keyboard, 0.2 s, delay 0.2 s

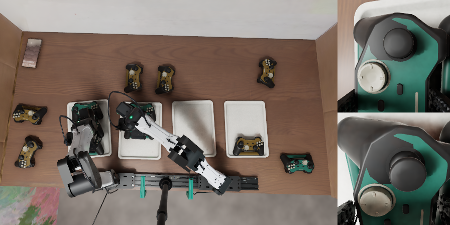R -130 1108 111, -8 99 -11, 1 11 99, 76. L -381 1108 28, -38 88 -30, -9 28 95, 65. Camera 1147, 1 99 17, 100 -1 0

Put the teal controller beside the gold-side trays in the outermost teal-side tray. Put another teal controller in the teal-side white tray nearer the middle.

R> d3 r26 w5 e2 L> a1 w1 z13
